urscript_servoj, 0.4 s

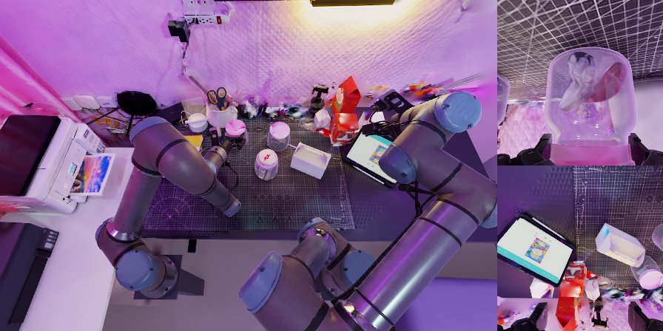R joints 44 -127 110 -95 -71 -40, 371 -412 435, 48 -2 -87, 3 100 -1, 87. L joints 45 -46 124 -237 -67 -8, 621 66 106, 88 -33 -33, 35 94 0, 82. Camera -99 -26 1090, 48 2 -88, 1 -100 -2
servoj([0.7701, -2.2187, 1.9283, -1.6515, -1.2340, -0.6977]) # right
rq_move(2) # right
servoj([0.7869, -0.8013, 2.1665, -4.1308, -1.1758, -0.1386]) # left
rq_move(17) # left

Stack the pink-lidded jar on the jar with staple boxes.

servoj([0.7854, -0.8985, 2.1839, -4.0535, -1.1746, -0.1392]) # left
rq_move(41) # left
